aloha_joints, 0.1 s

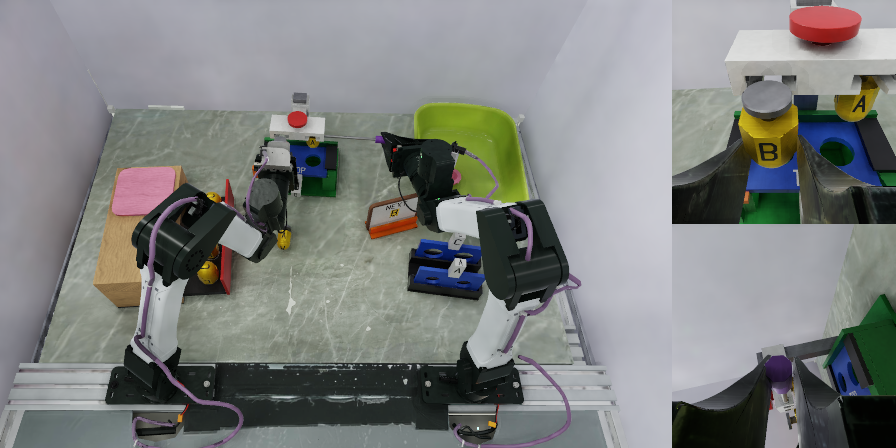R joints 15 105 52 40 3 93, 500 -149 179, 96 20 -21, -22 1 -98, 16. L joints -34 121 52 77 -30 4, 485 91 137, 99 -6 10, -6 -100 -1, 35. Camera -178 0 946, 51 -3 -86, -1 -100 4
[-0.588, 2.117, 0.899, 1.340, -0.519, 0.066, 0.39, 0.257, 1.835, 0.913, 0.695, 0.045, 1.631, 0.18]

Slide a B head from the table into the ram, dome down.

[-0.588, 2.112, 0.905, 1.305, -0.519, 0.064, 0.00, 0.257, 1.835, 0.913, 0.695, 0.045, 1.631, 0.10]
